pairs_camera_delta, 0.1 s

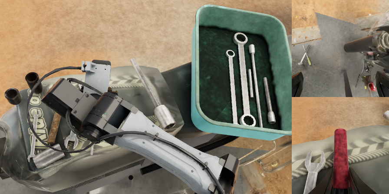R -124 -15 692, -9 -37 92, 99 6 12, 20. L -484 138 519, -24 1 97, 96 -15 24, 98. Camera 752, 13 -46 -88

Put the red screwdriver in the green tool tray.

R: position x=+5 y=+3 z=+1 rotation rx=-1.0 ry=+0.8 rz=-0.7 grip=-20 | L: position x=+0 y=+0 z=+0
